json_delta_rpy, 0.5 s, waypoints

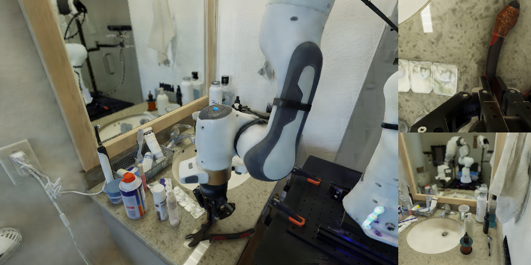R 347 286 21, 1 0 -100, -100 -3 -1, 14. Camera 115 596 524, 59 -65 -48, -75 -66 -2

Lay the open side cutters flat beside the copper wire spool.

{"arm": {"position": {"x": -1.3, "y": -0.9, "z": -2.6}, "rotation": {"roll": 0.0, "pitch": 0.5, "yaw": 0.2}, "grip": 0.32}}
